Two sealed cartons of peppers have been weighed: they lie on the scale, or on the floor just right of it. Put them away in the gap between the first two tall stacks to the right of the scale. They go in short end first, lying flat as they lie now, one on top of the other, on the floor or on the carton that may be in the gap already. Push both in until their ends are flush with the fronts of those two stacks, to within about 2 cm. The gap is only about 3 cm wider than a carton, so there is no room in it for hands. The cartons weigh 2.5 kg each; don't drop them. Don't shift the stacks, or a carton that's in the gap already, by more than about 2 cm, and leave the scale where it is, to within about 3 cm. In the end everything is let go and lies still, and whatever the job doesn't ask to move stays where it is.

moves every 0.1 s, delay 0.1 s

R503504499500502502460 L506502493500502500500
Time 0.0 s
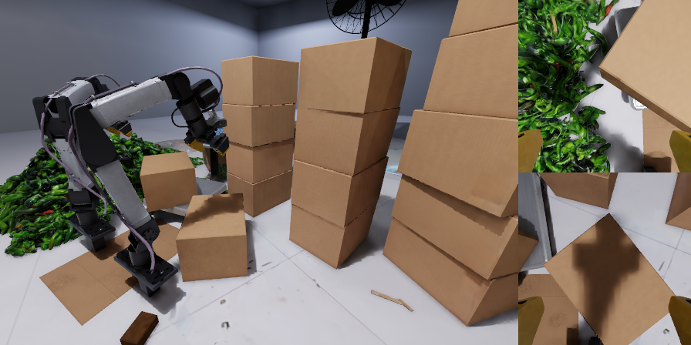C521 R462553428524588541586500448094 L338554506524589539585500448094

R506507498501504504460 L513503486501504499500
R513516497501508510460 L526504469502507498500
R519523497503511514460 L539500456505511497500
R524530498504515519460 L551500443506514496500
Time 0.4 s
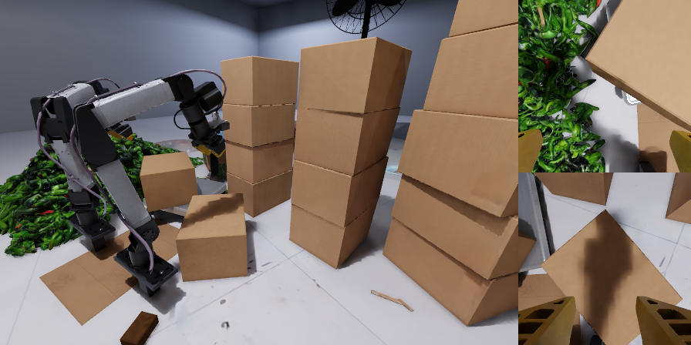C521 R466557426521590538582505442025 L345559498527590535582498442094

R524532498506516521475 L556502438506515495500
R525532499507517523492 L559506435505515494500
R525532499507518523500 L557509435503514493500
R526532500507518523500 L554511435502512494500
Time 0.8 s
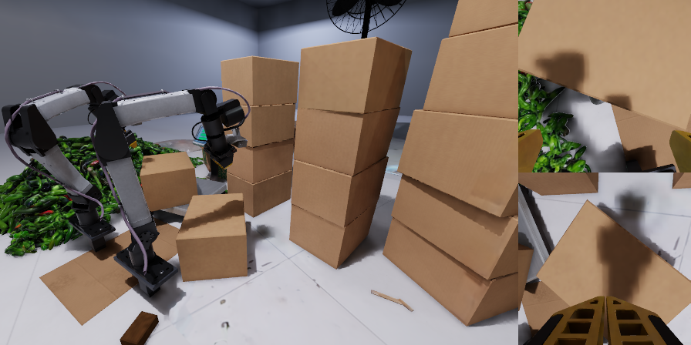C521 R477571423506593537563525427000 L369562473541585532563499422094

R526532499508519523500 L552512436501510495500
R526532499508519523500 L551513438501507495500
R527531499508520523500 L548514442500504495500
R527530500508520522500 L545523448500502496500
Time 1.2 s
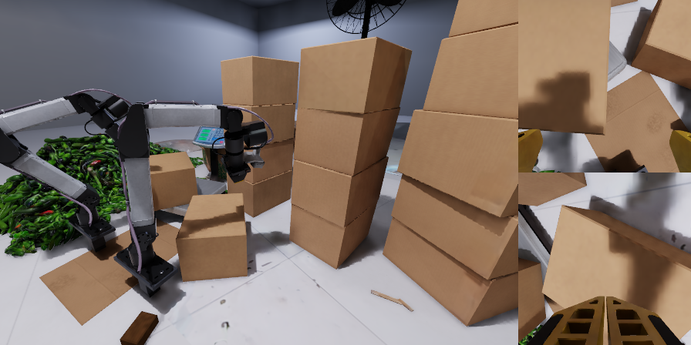C521 R485582421492592539542539418000 L387566451552583523542498409094

R530527501508520521500 L543531454501501496500
R530525502508520520500 L540544460502502496500
R530525503508520519500 L539552464502504496500
R523529503506513517500 L538559465503506498500
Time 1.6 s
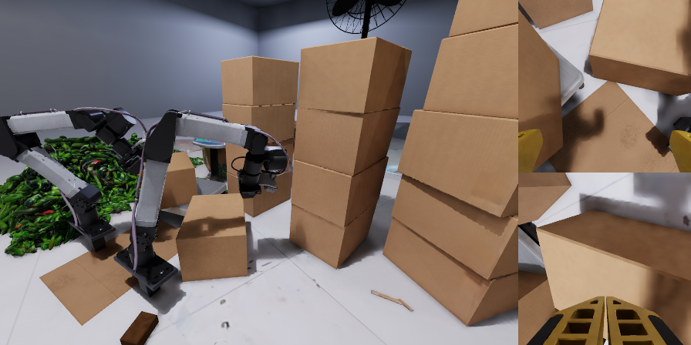C521 R493595419479587544513548413000 L404578434561578517530497405094

R518532504505505515500 L539561463503509499500
R512537505504496512500 L537563463503511499500
R507540505504492511500 L535562465504513498500
R504540504504489508500 L527564472503508500500
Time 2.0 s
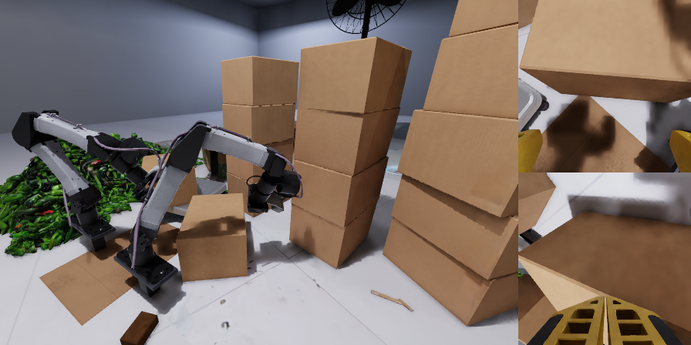C521 R496609419464582545502549413000 L420600420566575509516498401094

R504538504504488507500 L520567478503504502500
R504531504504489505500 L513559486503501502500
R505526504504491503500 L508550492503499502500
R505517503504493501500 L505533497
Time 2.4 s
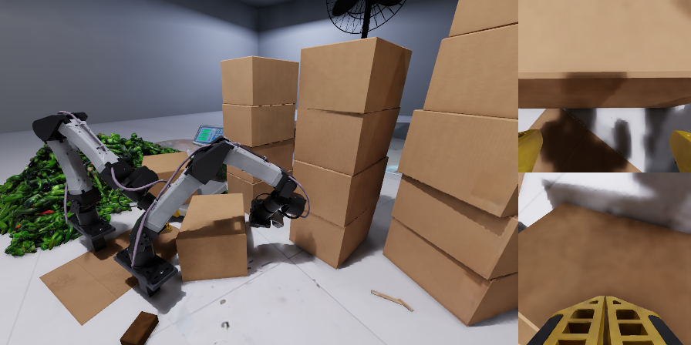C521 R495622419451577542505550414000 L427621413565575506510500401094

R505511503503495500500 L503521498
R505504503503496499500 L502509500
R505501503502498499500 L501503500
R504500503
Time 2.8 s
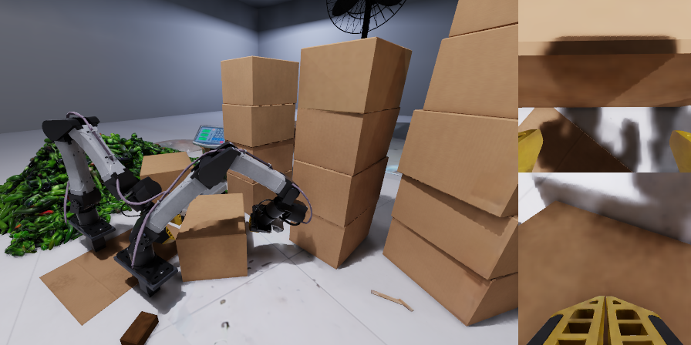C521 R496625419449576541508552415000 L427626413564576507511501401094

R504500502
R504500502
R504500503
R503500502
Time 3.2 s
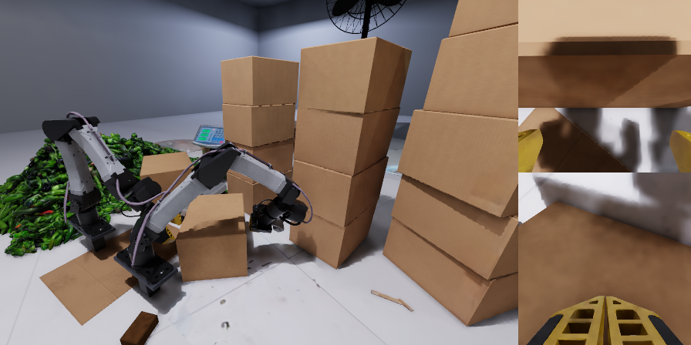C521 R496625419449576541509552415000 L427626413565576508511501401094

R501500502
hold
hold
hold
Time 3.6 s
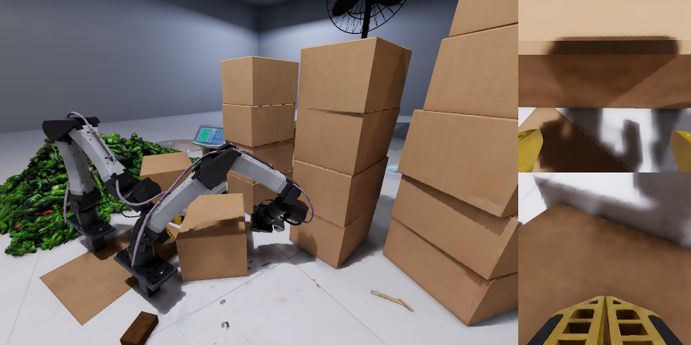C521 R497625419449576541509552415000 L427626413565576509512501401094

R491499500 L509500501
R482499499 L518500502
R474499498500499501500 L527496502
R473492499500499500500 L536486501499501495500
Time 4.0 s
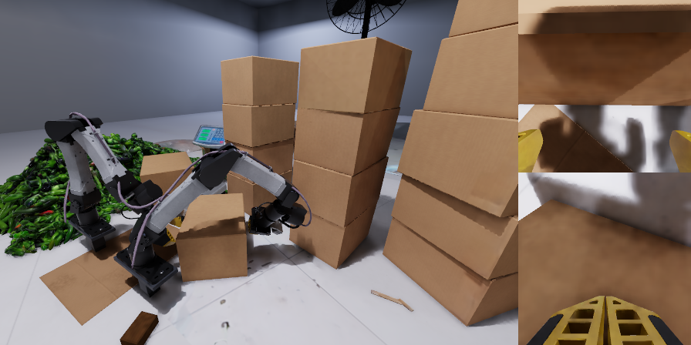C521 R491629418446574540507552415000 L430628413563577510513502401094

R476487500499498500500 L540472504499499490500
R471487499497498504500 L540465505500499487500
R463487496495498510500 L545450509501497482500
R454486493493497515500 L554435514502494477500
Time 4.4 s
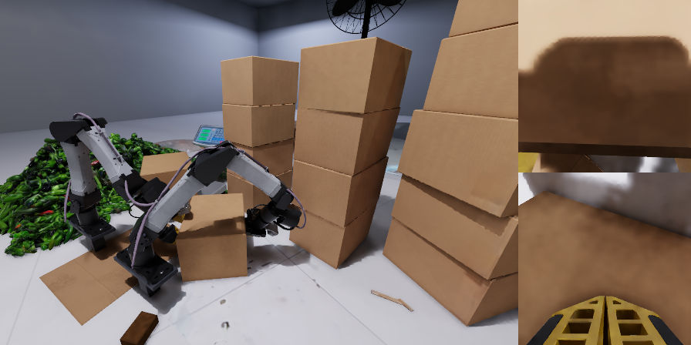C521 R490629418449575541509552415000 L435626414566575511513503401094

R458485493493500514500 L554434515501496477500
R462485492494502513500 L555432516501498476500
R463484490495507514500 L556431517502504476500
R464484489495512515500 L558430518502510476500
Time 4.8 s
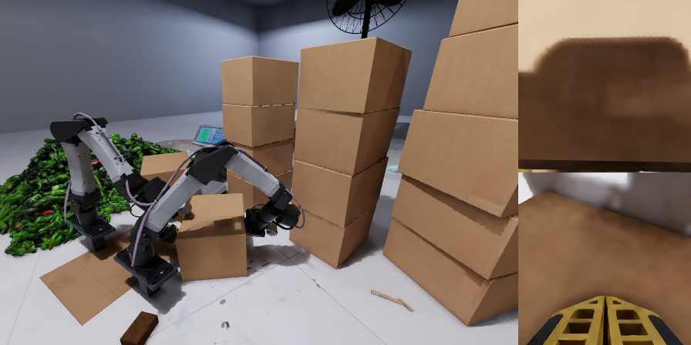C521 R490629417450576542508552415000 L436626414566575508510502400094

R465484487497519516500 L560429519503519475500
R464484487498524517500 L562428518504527475500
R463484488499526518500 L563429515504532474500
R462483492501527519500 L565429510504536474500
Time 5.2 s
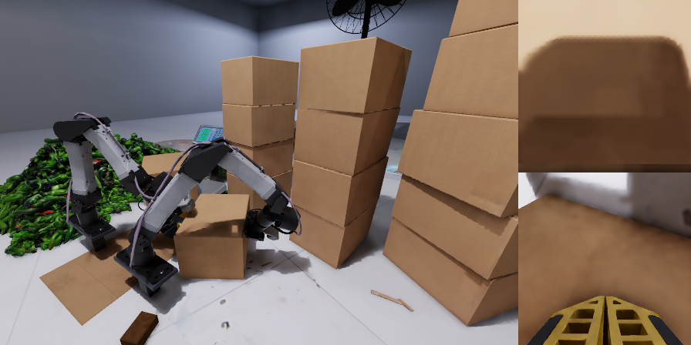C521 R492628411463576554488554416000 L438627421565576492488500401094

R464483498503526519500 L566430505503538474500
R500500500500500500500 L500500500500500500500
R500500500500500500500 L500500500500500500500
R493501503 L492497494500495500500
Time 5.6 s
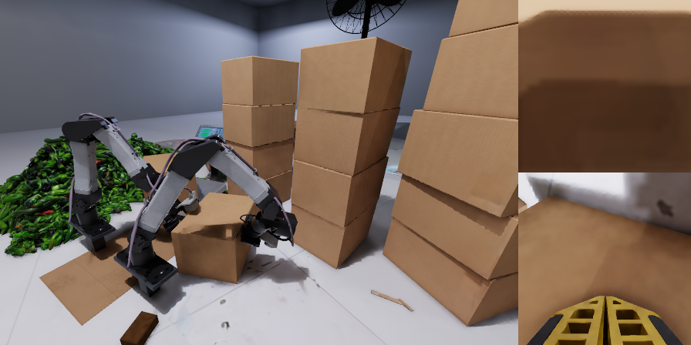C521 R492627409467575557480553418000 L437629422561578488482500402094

R491501501 L498492498
R491501501 L499491499
R491501501 L501490499
R491501501 L502489499
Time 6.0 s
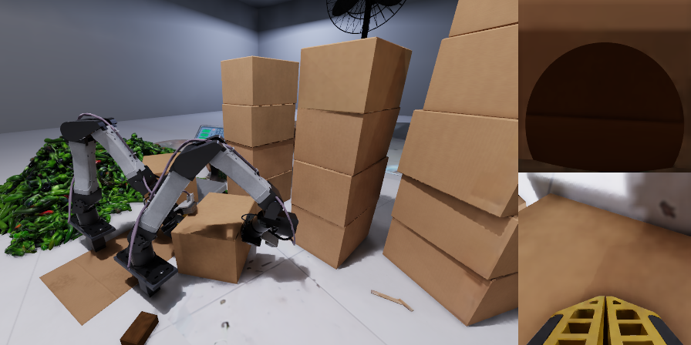C521 R492627409467575557480553418000 L436630422560579489484499401094

R491501501 L502489499499501497500
R491501501 L502489499499501497500
R491500501 L502491499
R492499500 L501495499
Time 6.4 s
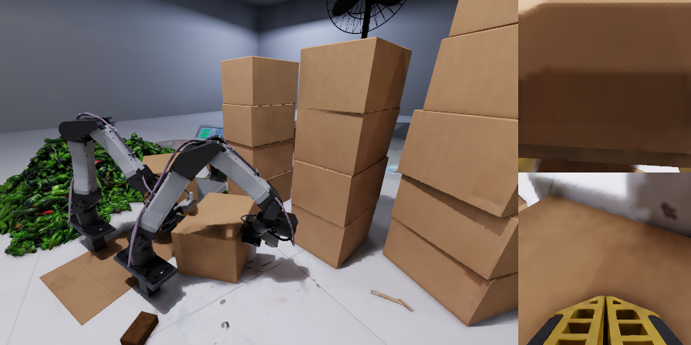C521 R492628409468575558480554418000 L436628422562578489484499401094

R492499500 L500498499
R492499500
R492499500
R485499504499498505500 L509490498499502495500
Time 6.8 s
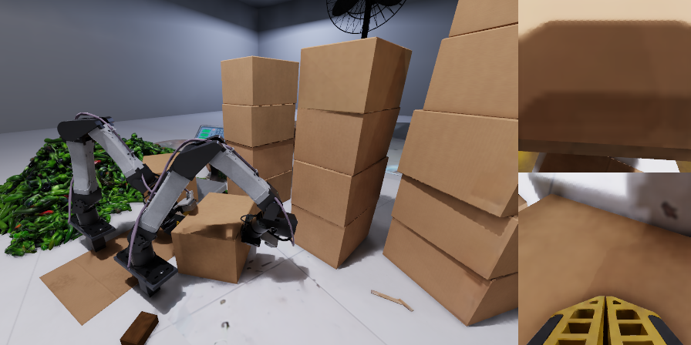C521 R492628409468575558480554418000 L436628422562578489484499401094

R477498508499495508500 L517481497499504490500
R470495511500495511500 L533461497499504482500
R464493515501496513500 L548441497500504476500
R466492517502498515500 L561429496499507473500
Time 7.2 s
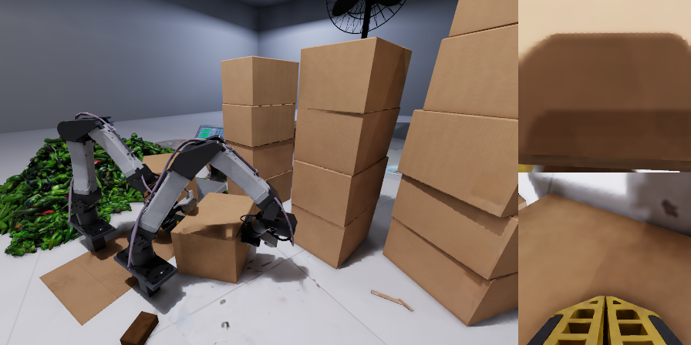C521 R491628410467575557481554418000 L437627422564576489481501402094

R468490520503501517500 L574416496498510469500
R481490519504505517500 L585417496498516470500
R493490519505510516500 L595418496498521470500
R502489519507514516500 L602420495499526469500
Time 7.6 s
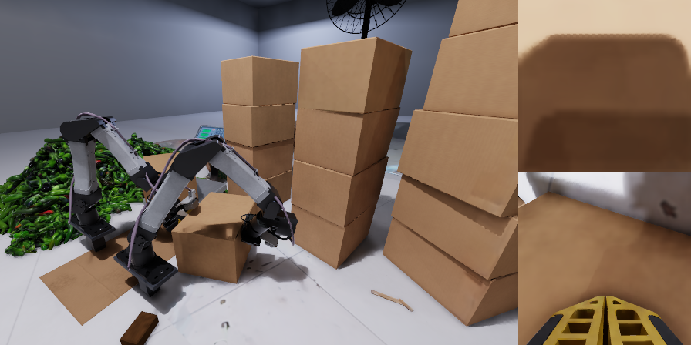C521 R494627410470577557479553418000 L442627424561577483475498403094

R505489518509517517500 L603421493499529468500
R499488522512518519500 L599423493500531468500
R495487529514519520500 L595426493500533469500
R481484543517518522500 L585428495498535469500
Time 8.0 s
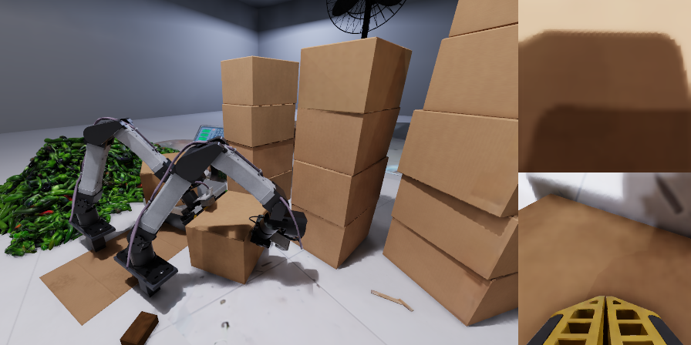C521 R505627407482577561465553423000 L455627430555578472460495409094

R470481555520518523500 L576431496497538468500
R459478565522515524500 L568432493494539468500
R451474572523512524500 L562433488491540467500
R452471577523507523500 L561434481489539467500
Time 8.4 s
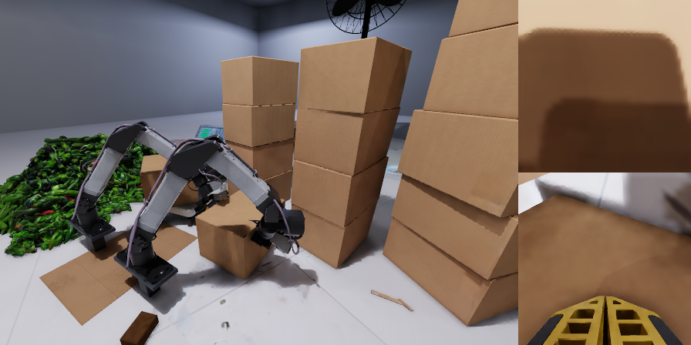C521 R508627412498573568450558436000 L464627446546579460442494419094

R453468580524503523500 L561434473487537466500
R459467578524499522500 L562434463485533467500
R463466575524496520500 L561434452483531467500
R464468570524493518500 L558439454487525467500
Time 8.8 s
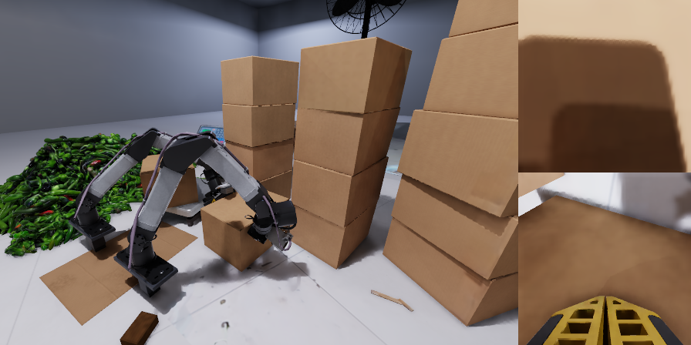C521 R508627416502575567439554442000 L467626454538578451434486426094

R466469568524491515500 L556444458490522465500
R474479553518492511500 L546461468495517470500
R482488538511494507500 L537477479498514476500
R491493525506496504500 L529487490501511481500
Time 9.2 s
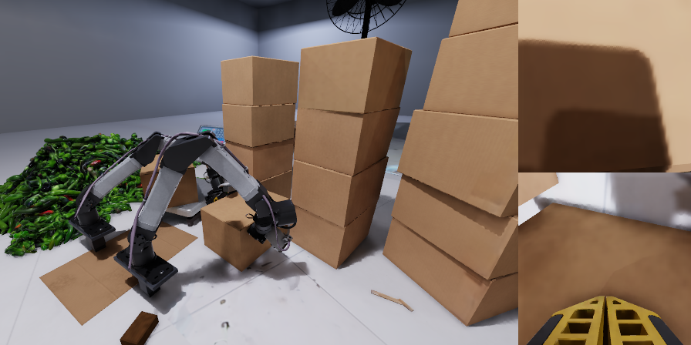C521 R508628416503575566436552443000 L469626455540577450433487427094

R500499512501498502500 L521498502503508486500
R507499503500499501500 L512499509504507487500
R513499493499499500500 L503500515504506489500
R513499486 L493500512503506491500
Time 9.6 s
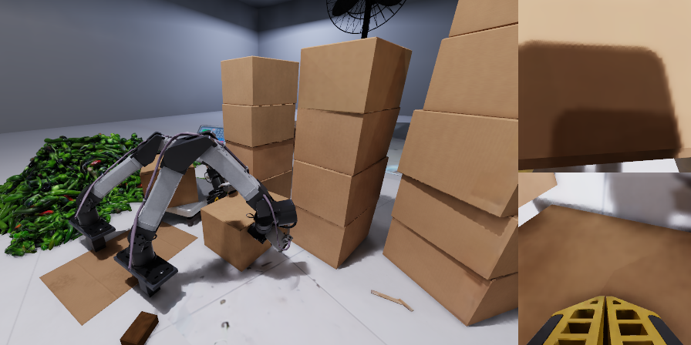C521 R508628415500576565436550442000 L470627459544576452430495428094

R513498478 L482499505500505495500
R513498481 L486495503500503496500
R517497488501500495500 L496488505500502494500
R518495495501500494500 L503486504500502494500
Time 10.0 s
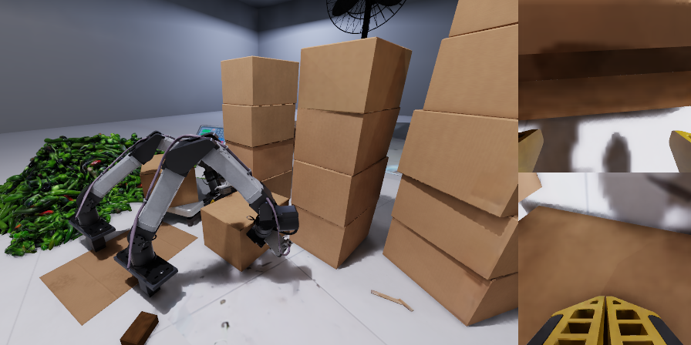C521 R507629411497576564434547441000 L465630459543576451429495430094

R517494497501500495500 L503489501500502495500
R517494496501500495500 L503491501499501495500
R517495496501501495500 L503491502499501496500
R514496496500501496500 L502492502499501497500
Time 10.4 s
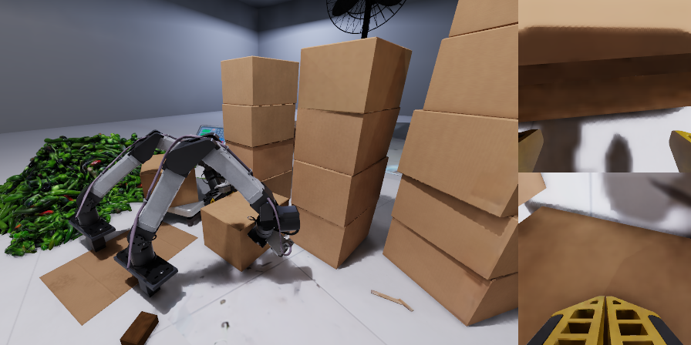C521 R509628411499576565436549441000 L465628459544575451428497431094

R508498497 L501493502
R506499499 L502494501
R503500499 L502495501
R502501499 L502497500
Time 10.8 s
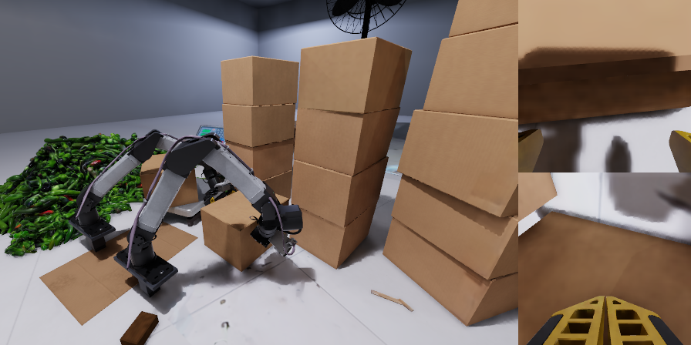C521 R511627411500576565436550442000 L465627459545574450428497431094

L502498501
L502498501
L502498501
L502499501
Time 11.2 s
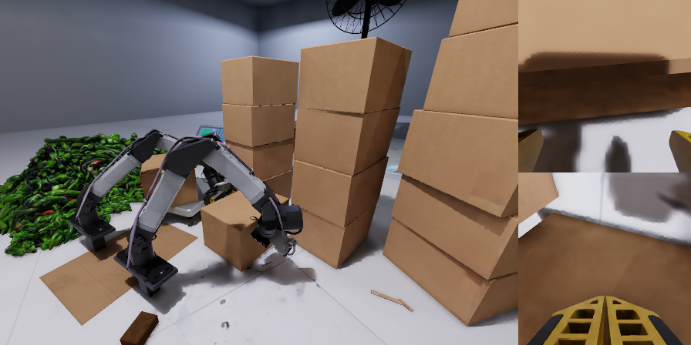C521 R511627411501576565436551442000 L465627460545574450428497431094

hold
hold
hold
hold
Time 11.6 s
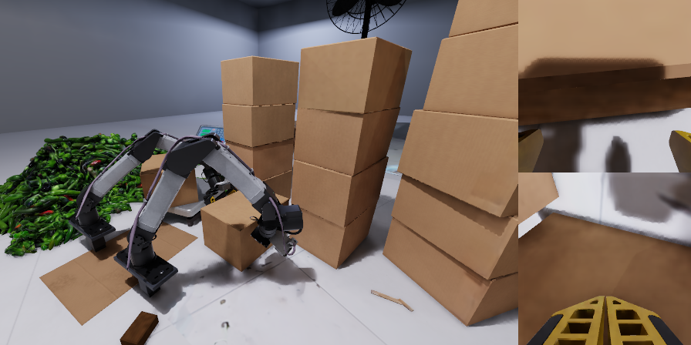C521 R511628411501576565437551442000 L466626460547574451428500431094

hold
R495497512500493499500 L497502488501494501500
R490494524500487498500 L494503476501487502500
R483493530502487499500 L494501468498490504500
R476494534504489501500 L501500462495495506500
R470493531507492505500 L510493454491503500500
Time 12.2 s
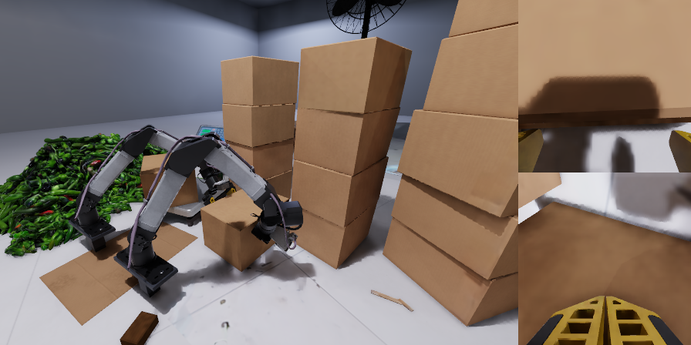C521 R509627417496576565443552436000 L467623455552573456433503425094

R465491529510493509500 L513483441487511495500
R459486531513493511500 L517468419483518489500
R455482535517492512500 L522453398479524484500
R460481528517493512500 L525451391479525484500
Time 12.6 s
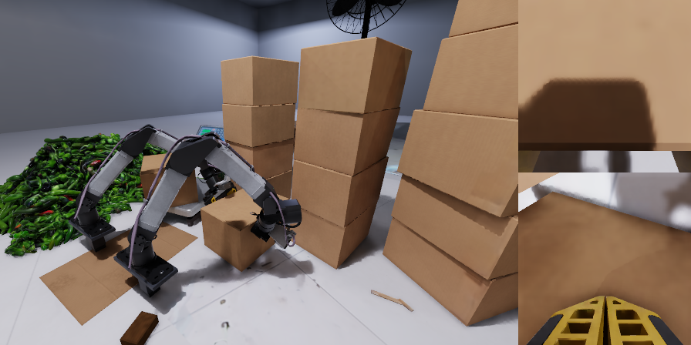C521 R509627417496576565444552436000 L468623454553573456435501424094

R466481521517494511500 L528450385480527484500
R473477526520494511500 L536450394483524483500
R478473536523492511500 L543450407486522483500
R474471559526491513500 L545454431487520483500
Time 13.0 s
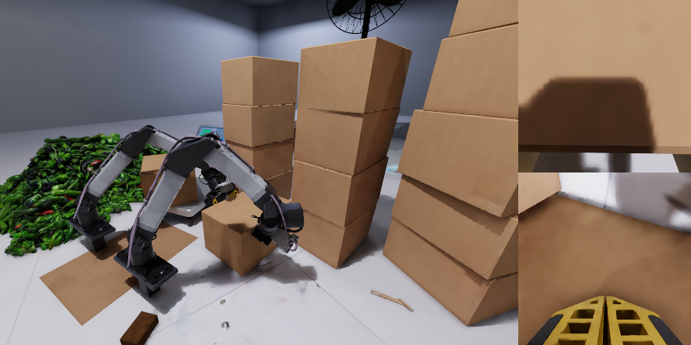C521 R512626410499577564443552436000 L472622448551574457434502425094

R466470578529490516500 L543458451488519484500
R453470586530491518500 L537461459487522484500
R443470591530492520500 L532463463485524483500
R437470586529493520500 L528466461485524482500
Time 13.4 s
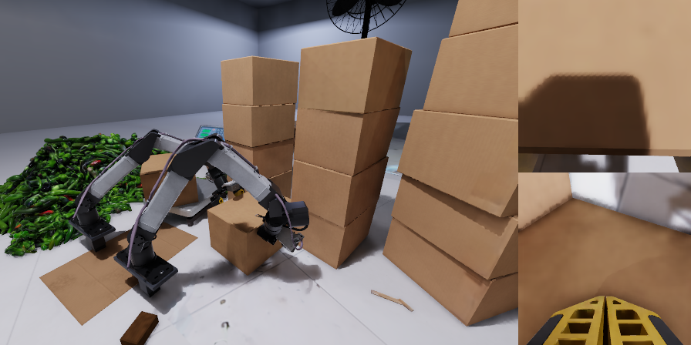C521 R516626416503575567442556440000 L477622456547576456431501427094

R433470577527493521500 L525468455484525482500
R441474562522492519500 L521476455486520485500
R451478549518492516500 L518484457488516487500
R464485533511494511500 L512496459489512492500
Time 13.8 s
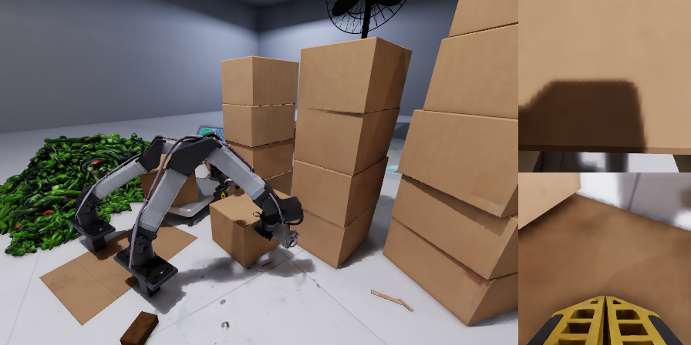C521 R514626419504573568438555444000 L477621461546576454428502431094

R475493518505496507500 L506508465490509497500
R484496507500498504500 L501516477492505500500
R493499496496500501500 L496523489495502503500
R497499487496501501500 L486524496495502503500
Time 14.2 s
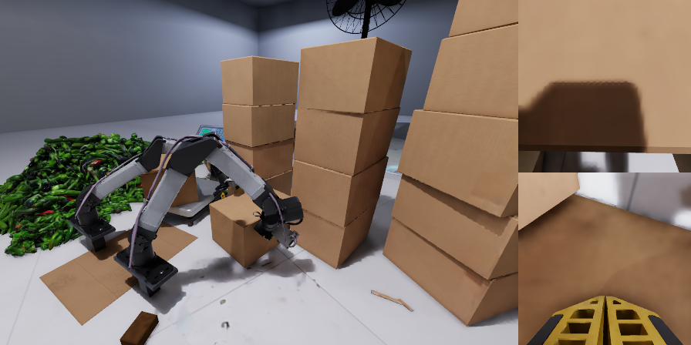C521 R514627419504574567437554444000 L477621461547576454428503431094

R501498479496501501500 L477524503496502504500
R500497474 L469522501496502505500
R505495471 L468512499498502502500
R501497481 L478501501
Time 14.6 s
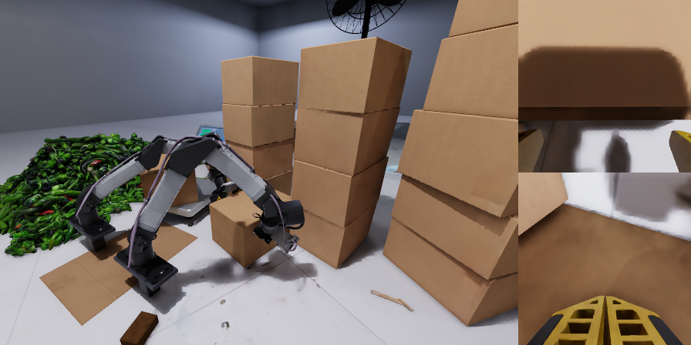C521 R514627411504576565435551444000 L470628461543576451427497432094

R499498492500497498500 L488497500
R497499500 L494501497
R497499503 L494507495
R497498503 L493509495498501503500
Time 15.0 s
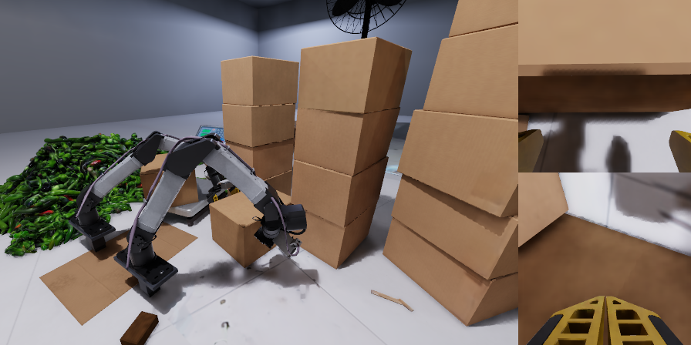C521 R515626408504576565436552443000 L469625462545575451427500432094

R497499503 L494508496
R498499502 L495507496
R499499502 L495507497
R499499502 L497506498
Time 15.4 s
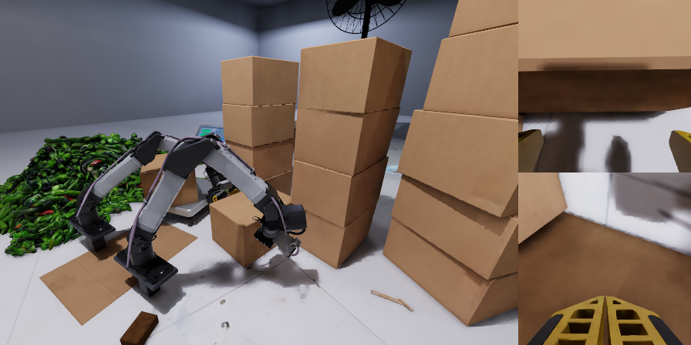C521 R514626408504576565437552443000 L468626461544575450426498433094

R499499502 L498503499
R499499502 L499502499
R499499502 L500502500
R499499502 L500502500
R499499502 L500502500
